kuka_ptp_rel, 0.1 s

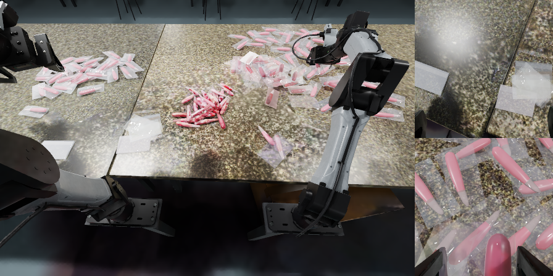R joints -20 151 143 -39 -16 -17, 638 -442 97, 71 5 -70, 7 -100 0, 55. L joints 36 76 99 -84 7 11, 233 406 314, 46 19 -87, 39 -92 1, 98. Camera -90 0 548, 55 3 -83, 4 -100 -2

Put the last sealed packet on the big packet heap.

R: PTP_REL {A1 -0.01, A2 1.10, A3 1.09, A4 -0.13, A5 -0.10, A6 -0.13}
R: GRIP(51.1)
L: GRIP(98.2)
